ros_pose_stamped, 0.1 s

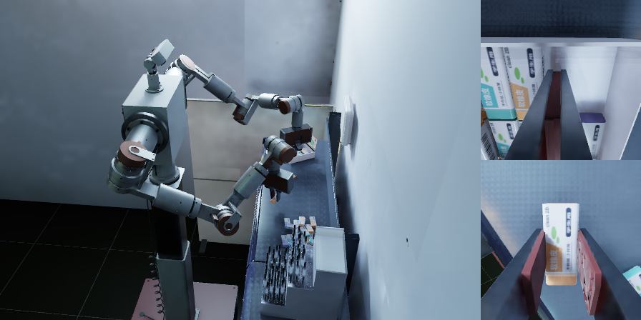R 491 -73 57, 8 15 -99, 89 -46 0, 19. L 569 304 21, 0 1 -100, -88 -47 0, 0. Camera 496 -1561 1259, -8 82 -56, 99 10 0
right_pose: {position: {x: 0.4905, y: -0.0733, z: 0.0574}, orientation: {x: -0.851, y: -0.518, z: -0.073, w: 0.043}}
right_gripper: {position: 0.0193}
left_pose: {position: {x: 0.5687, y: 0.3036, z: 0.0207}, orientation: {x: -0.858, y: 0.513, z: 0.005, w: 0.004}}
left_gripper: {position: 0.0000}

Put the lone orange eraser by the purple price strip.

right_pose: {position: {x: 0.4910, y: -0.0142, z: 0.0530}, orientation: {x: -0.816, y: -0.572, z: -0.070, w: 0.048}}
right_gripper: {position: 0.0065}
left_pose: {position: {x: 0.5650, y: 0.2998, z: 0.0538}, orientation: {x: -0.859, y: 0.512, z: 0.005, w: 0.003}}
left_gripper: {position: 0.0136}
